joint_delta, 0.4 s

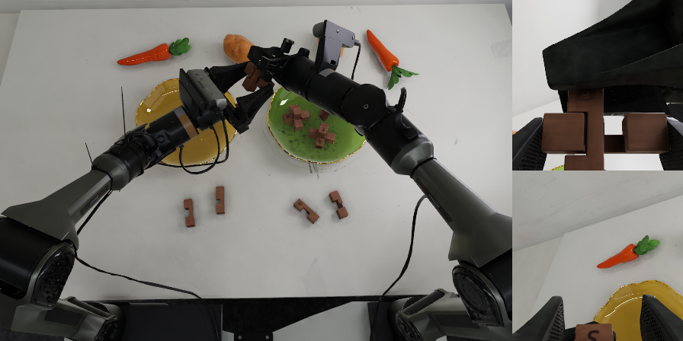R joints 26 92 -74 62 15 -21, 423 -22 313, 70 62 -35, 29 -70 -66, 42. L joints -23 98 -56 47 -53 -47, 388 -6 294, 53 -85 5, -84 -51 18, 61. Camera 0 0 850, 37 -1 -93, -2 -100 0

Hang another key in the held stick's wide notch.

R491456527489531513501 L502500503489508505489
